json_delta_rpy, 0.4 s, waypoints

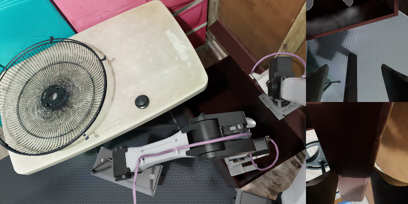R 346 -241 659, 26 -31 -92, 66 -63 40, 48. L 161 -98 479, 10 -18 -98, -85 -53 1, 87. Camera -1 2 1473, 30 26 -92, 30 -94 -17

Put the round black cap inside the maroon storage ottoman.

{"right": {"rotation": {"roll": 0.0, "pitch": 0.1, "yaw": 0.0}, "grip": 0.49}, "left": {"position": {"x": -27.1, "y": 103.9, "z": 121.5}, "rotation": {"roll": 8.8, "pitch": 6.0, "yaw": 9.3}}}
